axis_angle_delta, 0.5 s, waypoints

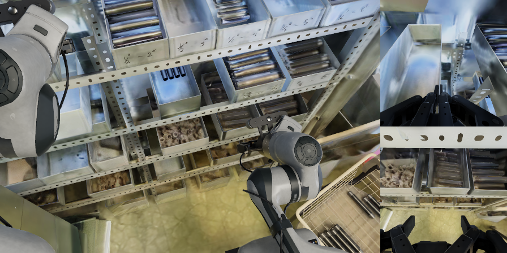R 352 -351 214, 51 3 -86, 2 -100 -2, 89. L 516 158 650, 77 1 -64, 2 -100 0, 4. Camera -39 -18 1182, 46 -12 -88, -26 -97 0

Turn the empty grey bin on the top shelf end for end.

left position: 0.1 -0.2 3.2; rotation: 0.81 -0.57 -0.12 3.4; gripper: 0.0
